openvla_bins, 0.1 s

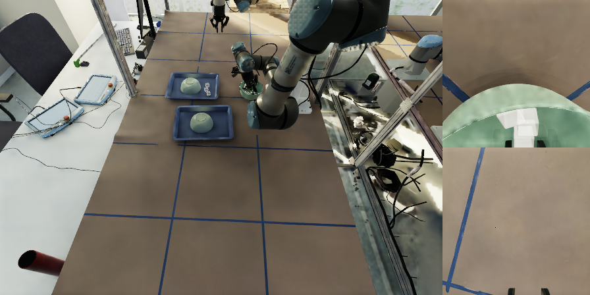R -12 -836 1626, 0 59 81, 98 -17 13, 30. L 207 -353 1449, 38 62 69, 61 -73 32, 30. Camera 999, 0 -59 -81

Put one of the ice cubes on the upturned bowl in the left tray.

128 128 128 128 128 128 87 129 129 129 128 128 128 87
